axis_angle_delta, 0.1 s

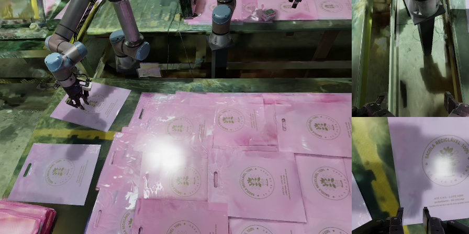R 439 -567 152, 7 4 -100, -76 65 -3, 32. L 142 705 266, 9 -29 -95, -93 33 -19, 88. Camera 1352 -143 1147, -58 3 -82, 20 97 -11

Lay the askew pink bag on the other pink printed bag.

right position: 1.0 -3.0 -6.9; rotation: -0.24 0.41 0.88 9.8; gripper: 3.2
left position: -8.6 7.8 -4.1; rotation: -0.44 0.36 0.82 19.5
